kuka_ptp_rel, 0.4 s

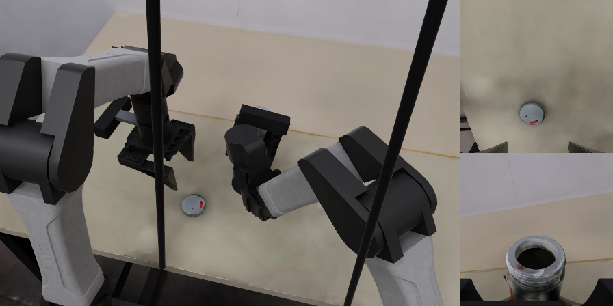R joints 46 131 69 45 40 23, 452 83 77, 97 9 -23, 5 -98 -19, 44. L joints -2 105 73 -59 0 -85, 319 196 104, -1 0 -100, 99 -13 -1, 74. Camera -119 2 738, 62 14 -78, 22 -98 0

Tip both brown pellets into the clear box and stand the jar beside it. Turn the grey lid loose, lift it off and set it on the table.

R: PTP_REL {A1 0.16, A2 5.62, A3 2.60, A4 5.29, A5 0.66, A6 -3.63}
R: GRIP(33.1)
